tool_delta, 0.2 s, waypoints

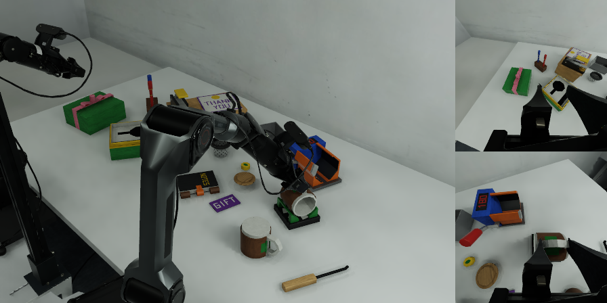R 162 631 849, 61 76 22, 34 0 -94, 48. L -421 477 1151, 41 57 71, 86 2 -51, 48. Camera 738, 0 54 84, 100 1 0

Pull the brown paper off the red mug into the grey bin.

R516499480501500500457 L501517513495506492508
